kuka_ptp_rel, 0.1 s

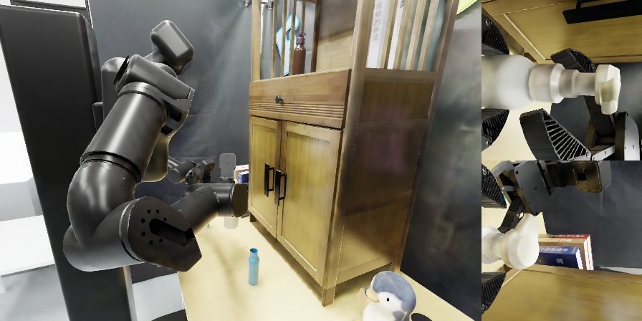R joints 27 -49 23 -139 -16 17 19, 251 0 290, 37 85 -37, 92 -40 1, 71. L joints 16 48 -37 -114 15 -8 -21, 251 -1 222, 34 -90 -27, -93 -36 1, 57. Camera -26 -759 644, 37 89 -27, 92 -39 0

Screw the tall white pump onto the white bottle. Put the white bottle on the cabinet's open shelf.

R: PTP_REL {A1 0.28, A2 -0.24, A3 -0.28, A4 -0.04, A5 -0.19, A6 -0.21, A7 -0.04}
R: GRIP(71.9)
L: PTP_REL {A1 0.03, A2 -0.03, A3 0.03, A4 0.03, A5 -0.06, A6 -0.02, A7 -0.02}
L: GRIP(16.2)
